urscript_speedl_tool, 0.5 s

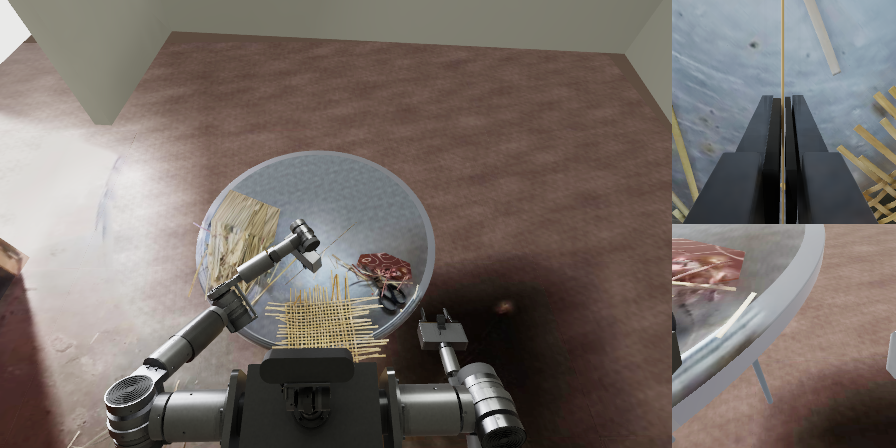R 378 1288 470, -1 40 92, 100 2 0, 80. L -111 1274 651, 2 100 3, 72 1 -69, 1. Camera 1353, 1 83 56, 100 -1 0

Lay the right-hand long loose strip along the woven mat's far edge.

speedl(in_tool([0.000, 0.000, 0.000, 0.00, 0.00, 0.00]), a=5) # right
rq_move(0) # right
speedl(in_tool([-0.092, 0.064, -0.073, 0.20, 0.05, 0.65]), a=5) # left
rq_move(255) # left
